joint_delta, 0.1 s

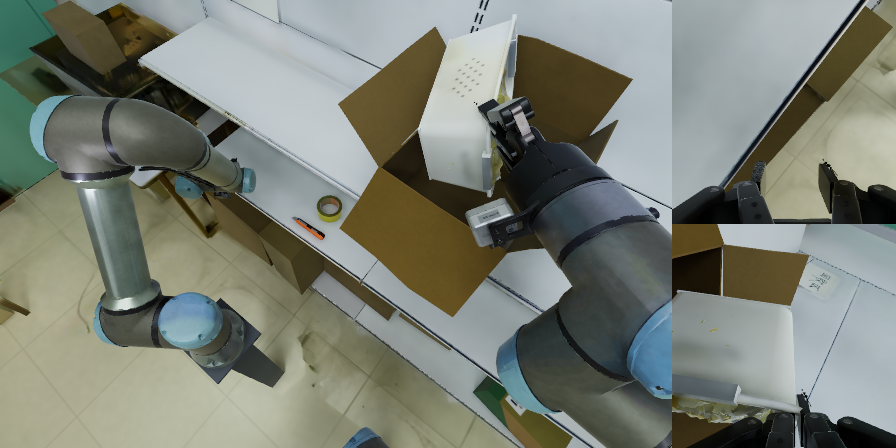R joints 84 -115 106 -152 -40 47, 430 -8 872, 67 71 -20, -23 46 86, 5. L joints 124 -54 119 -163 -92 -94, 385 717 123, 12 5 -99, -78 -62 -13, 47. Camera 51 -58 1172, 39 30 -87, 61 -79 0

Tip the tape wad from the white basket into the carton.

R502500503491496508495 L500500500500500500499
